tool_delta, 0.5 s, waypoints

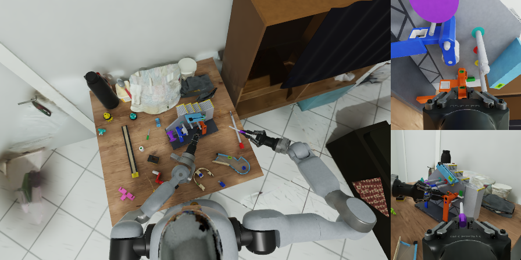R 244 1090 404, -84 28 47, 46 -12 88, 14. L 15 1143 452, 34 13 93, 16 -98 8, 16. Camera 1264, -1 93 36, 100 1 0

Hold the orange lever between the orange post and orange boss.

R505494510494503503486 L498505502499500500484
